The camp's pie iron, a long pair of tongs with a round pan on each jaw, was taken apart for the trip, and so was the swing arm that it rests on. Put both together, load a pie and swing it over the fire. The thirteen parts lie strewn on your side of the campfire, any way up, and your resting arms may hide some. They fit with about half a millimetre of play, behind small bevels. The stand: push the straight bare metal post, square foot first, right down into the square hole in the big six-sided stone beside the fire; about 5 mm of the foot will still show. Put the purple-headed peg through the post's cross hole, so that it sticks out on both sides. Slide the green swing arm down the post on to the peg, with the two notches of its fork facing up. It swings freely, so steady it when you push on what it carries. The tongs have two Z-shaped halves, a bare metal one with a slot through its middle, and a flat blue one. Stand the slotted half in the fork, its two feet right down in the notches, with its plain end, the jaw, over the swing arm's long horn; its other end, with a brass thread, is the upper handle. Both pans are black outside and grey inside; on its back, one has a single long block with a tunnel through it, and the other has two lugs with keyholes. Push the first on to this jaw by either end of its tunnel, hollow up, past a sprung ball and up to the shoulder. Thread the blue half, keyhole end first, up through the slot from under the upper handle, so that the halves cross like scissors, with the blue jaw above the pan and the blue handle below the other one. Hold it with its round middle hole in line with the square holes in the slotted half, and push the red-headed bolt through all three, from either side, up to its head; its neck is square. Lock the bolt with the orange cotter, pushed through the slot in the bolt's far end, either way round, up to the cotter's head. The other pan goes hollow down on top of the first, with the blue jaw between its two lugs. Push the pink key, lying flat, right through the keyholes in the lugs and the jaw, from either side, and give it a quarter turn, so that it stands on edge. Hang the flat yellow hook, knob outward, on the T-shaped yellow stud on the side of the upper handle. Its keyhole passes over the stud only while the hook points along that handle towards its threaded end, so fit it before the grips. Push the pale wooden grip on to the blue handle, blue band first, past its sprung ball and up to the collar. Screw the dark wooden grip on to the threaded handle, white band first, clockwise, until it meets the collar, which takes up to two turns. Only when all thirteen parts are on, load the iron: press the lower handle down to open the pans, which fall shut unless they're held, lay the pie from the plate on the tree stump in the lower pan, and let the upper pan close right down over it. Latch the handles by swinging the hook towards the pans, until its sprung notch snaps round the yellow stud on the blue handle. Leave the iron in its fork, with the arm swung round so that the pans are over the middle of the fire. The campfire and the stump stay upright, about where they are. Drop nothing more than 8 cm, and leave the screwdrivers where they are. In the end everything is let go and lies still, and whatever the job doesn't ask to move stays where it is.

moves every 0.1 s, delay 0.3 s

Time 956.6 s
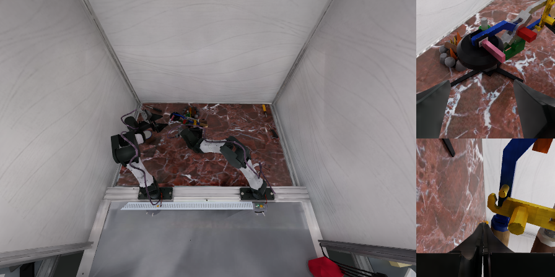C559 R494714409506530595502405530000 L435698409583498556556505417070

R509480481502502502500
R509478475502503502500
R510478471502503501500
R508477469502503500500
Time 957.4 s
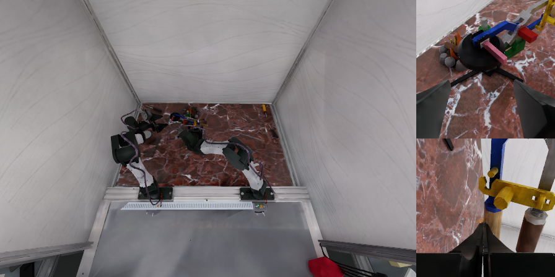C559 R494708402505530595503405530000 L435698409583498556556505417070

R510494488500502498500
R508493493
R506491496500501500500
R504491498
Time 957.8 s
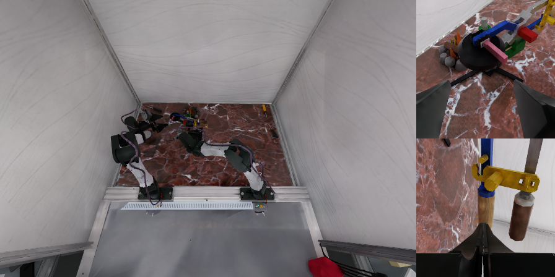C559 R494707399506529596504404529000 L435698409583498556556505417070

R504491498
R504490498
R505493498
R506494497
R506494497
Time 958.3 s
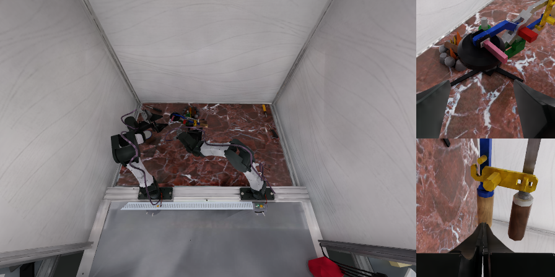C559 R493706399505529596504404529000 L435698409583498556556505417070

R506494497
R506494497
R505493498
R504493498
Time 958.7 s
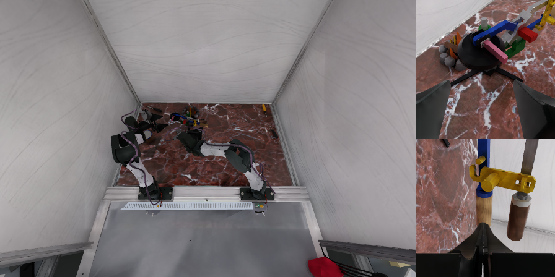C559 R494707399506529595504404529000 L435698409583498556556505417070

R503495499
R502500499
R502504499
R502505499
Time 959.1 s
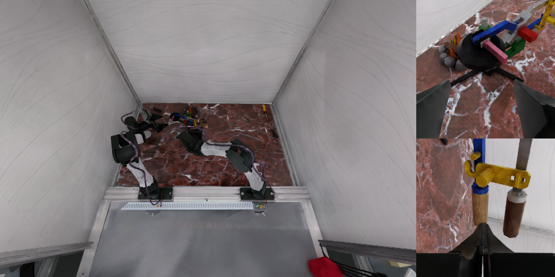C559 R494704399506529596504404529000 L435698409583498556556505417070

R502505499
R501505499
R501504499
R500503500
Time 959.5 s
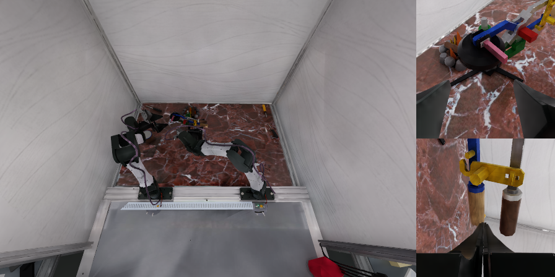C559 R494704399506529596505404528000 L435698409583498556556505417070

R500503500
R500503500
R500503500
R500503500
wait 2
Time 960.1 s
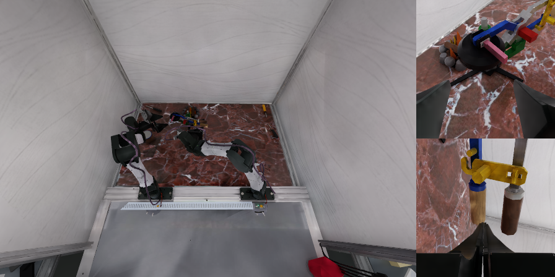C559 R495704399506529596504404529000 L435698409583498556556505417070

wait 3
R506501496498498502540 L508494491496497496467
R514501492495497504540 L516489482493494493467
R516497491494496507539 L524485472490490489477
R511485492495494511508 L529473470491488487500
R503480496497495512505 L519469481496489491500
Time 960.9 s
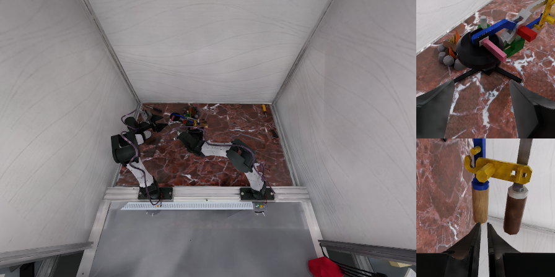C559 R496706398507530595503405530022 L436700408583499556556501417049

R504483496496495511500 L511475489496489491500
R505489495495494510500 L506482494495489491500
R510491492492493511500 L508489490492489490500
R513487490492492513500 L512488487492489490500
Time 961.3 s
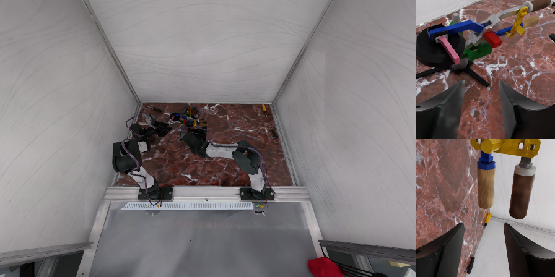C559 R500704395502534594508406533046 L445698397579499561560486421037

R516480487490490518500 L519485485491488489500
R518478484489488520500 L522487483489486487500
R519479481487486522500 L527493487486484484500
R518480479485485523500 L528498493485482483500
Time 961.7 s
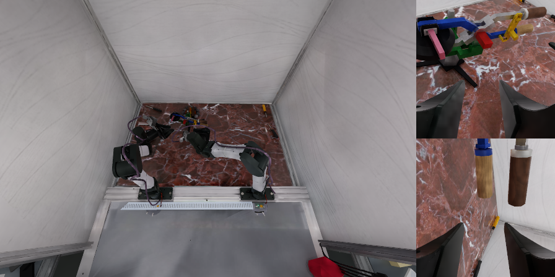C559 R504703392495539592514409539046 L449699393574499567565473429037

R517484477484484524500 L528503502484481482500
R515486475483483523500 L526505507485479482500
R512491476483483523500 L526495516488478481500
R507494478483482522500 L527487522491478481500
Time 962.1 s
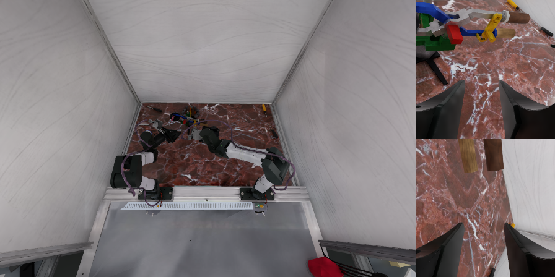C559 R513695388479544587528417549046 L461700387568502573566456439037

R500500483486485517500 L516484523495481484500
R493502489488486514500 L513481528498483486500
R488502493491486513500 L513478532500484487500
R488501497492487514500 L512483532501487490500
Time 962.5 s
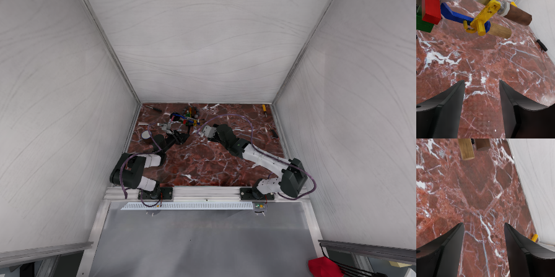C559 R521689383460547579539431561046 L473705386560508580566438457037

R490497500493488515500 L512489526501492492500
R488499506491486519500 L503485521503493494500
R484501511490484522500 L498478517506494494500
R481495518490482525500 L499471514508495494500
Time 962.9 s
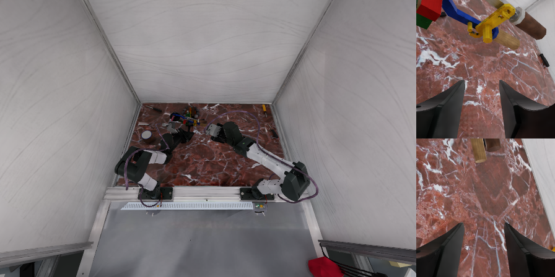C559 R521691383450550571541441570046 L479708391552513585566431470037

R477490520491480527500 L500470513509497494500
R475488518491478528500 L501470512509497494500
R475481518493478529500 L501470512509498494500
R475478519494478530500 L501473511508498495500
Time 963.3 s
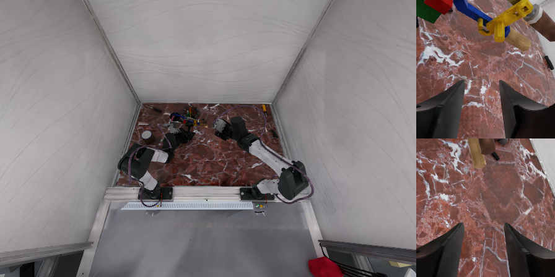C559 R523693388438547562545456578046 L479711393549516586567430475037

R475480518494478530500 L500481507506499497500
R473483515495480526500 L499490503503499498500
R472482512497482521500 L498496500
R472480509500484517500
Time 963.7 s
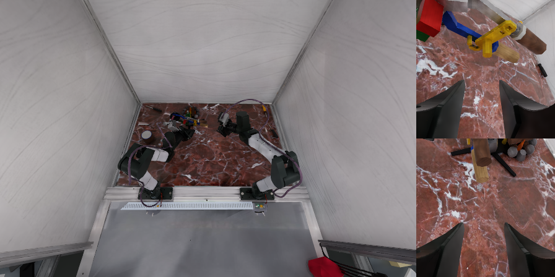C559 R521696395422539549543477587046 L480706395548509587565429471037

R477478508502486514500
R480481505504489510500
R482484502504491507500
R483486502504493505500
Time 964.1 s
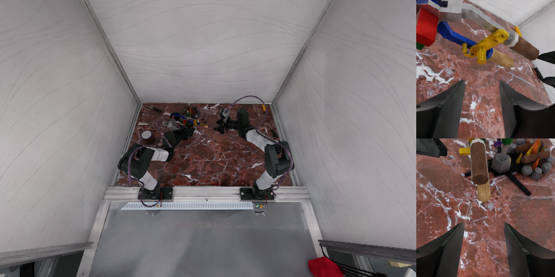C559 R516697399412528538537492592046 L480704396548506588564429470037

R483488503504494504500
R482490502504494503500
R482491501504494503500
R486490501504494502500 L500502499
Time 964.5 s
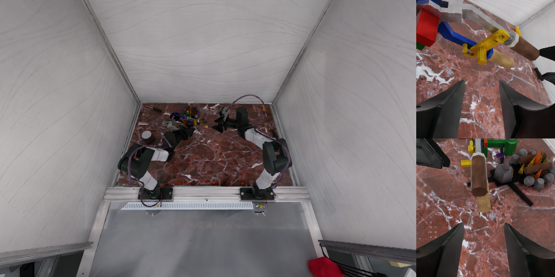C559 R514696401410524536535493593046 L479704396548506588564429471037

R489489502504495502500 L500503499
R491489502504495502500 L500504499
R491490501504495502500 L500504499
R491491501503495502500 L500504499
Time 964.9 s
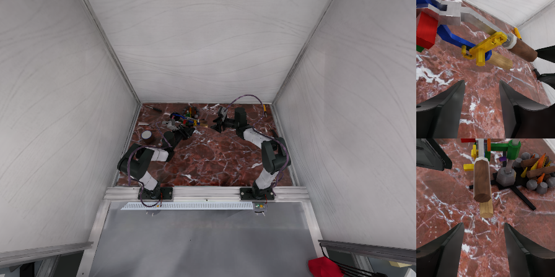C559 R511697401409523535534493594046 L479703396548506588564429470037

R491492500503495502500 L500504499
R493494498502496502500 L500503499
R496497497502497501500 L500504499
R499499498 L500503499
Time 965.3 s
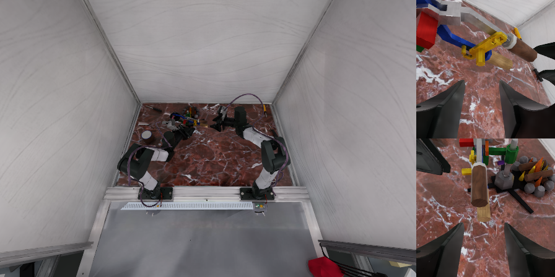C559 R510695402409522534533492594046 L479703396548506588564429470037

L500503499
L500503499
L500502499
L500502499
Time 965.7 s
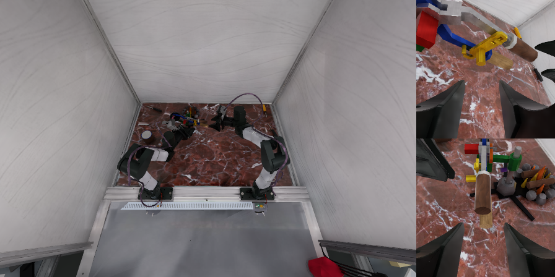C559 R509694401407520531530490595046 L479703396548506588564429470037

L500502499
hold
hold
hold
hold
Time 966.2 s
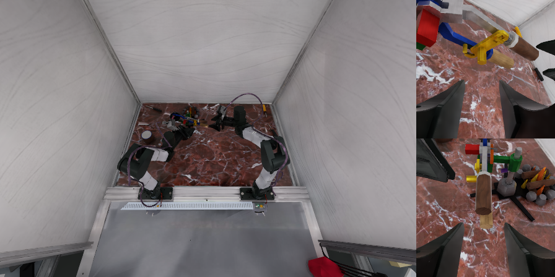C559 R509694401407519531530490595046 L479704396548507588564429471037

hold
R494503502499501499510
R488504503499501499510
R483505505499501499507
R481503507
R485499508
R488496509
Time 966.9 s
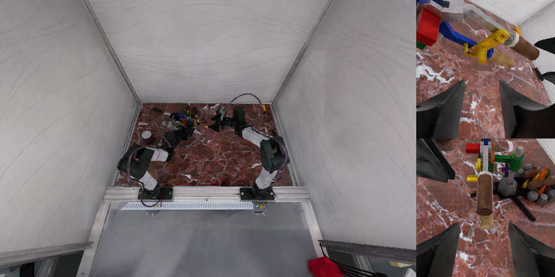C559 R507695401407520531529490595056 L479704396548507588564429471037

R490495508
R490495508
R490496507
R490496507
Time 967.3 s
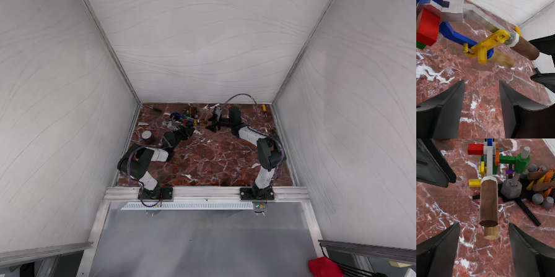C559 R503697402407522530529490595056 L479704396548507588564429471037

R489496507
R491495507
R494495506
R497494505
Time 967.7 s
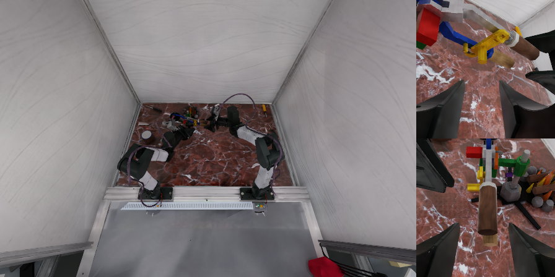C559 R500698403407522530529490595056 L479704396548507588564429471037

R498494504
R497494504
R498494504
R498494503
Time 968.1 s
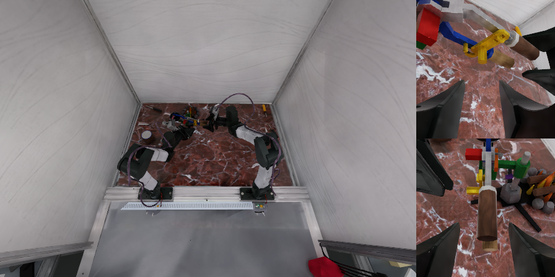C559 R499698404407522530529490595056 L479704396548507588564429471037

R498497502
hold
hold
hold
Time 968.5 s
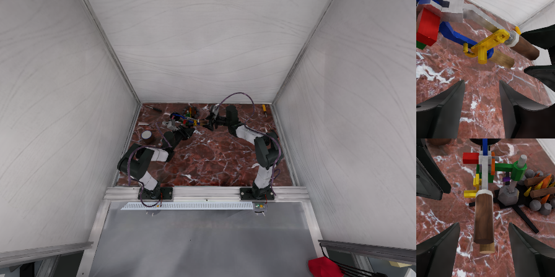C559 R499696405407521532530490595056 L479704396548507588564429471037

hold
hold
hold
R500500500500500499460
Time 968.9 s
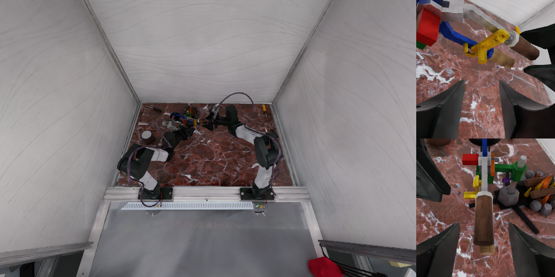C559 R498696405408521532531490595056 L479704396548507588564429471037

R500500500500500499460
R500500500500500499460
R501501499500500499479
R501501499500500499480
R501501499500500499480
